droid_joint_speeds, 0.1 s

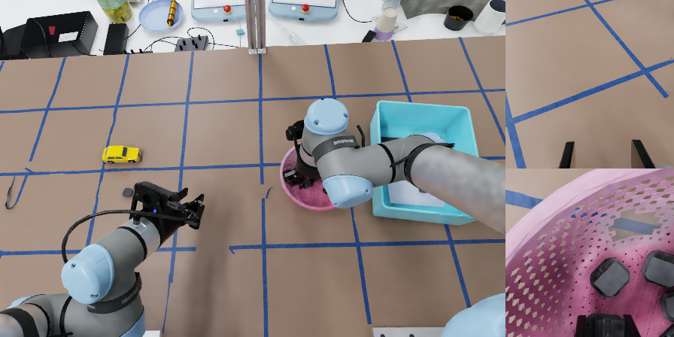R joints 103 -70 116 -135 -90 1, 475 -124 36, -1 1 -100, 21 -98 -1, 29. L joints -87 -95 -157 26 69 18, 413 163 131, 67 -33 -67, -42 -91 4, 42. Camera 167 -10 806, 42 4 -91, -2 -100 -5

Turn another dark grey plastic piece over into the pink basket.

[0.00, 0.00, 0.00, -0.01, 0.00, 0.00, 1.00, 0.02, 0.05, 0.02, -0.12, -0.01, 0.06, 0.52]
